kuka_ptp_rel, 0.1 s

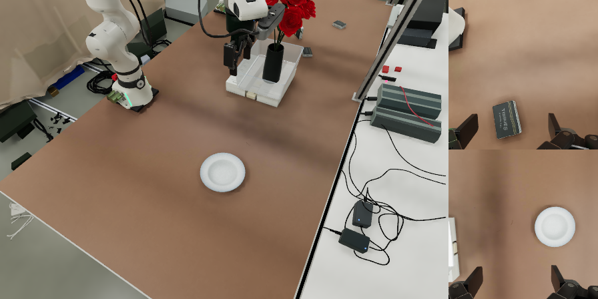R joints 7 4 -13 -93 1 98 -5, 586 -579 426, 3 -1 -100, 0 -100 1, 88. L joints -27 12 -33 -125 16 105 -148, 259 212 149, -10 46 -88, 98 -11 -17, 88. Camera 855 -1141 872, -30 50 -81, 87 49 -2

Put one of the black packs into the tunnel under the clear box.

L: PTP_REL {A1 -0.98, A2 1.03, A3 0.28, A4 0.31, A5 0.29, A6 0.01, A7 -1.99}
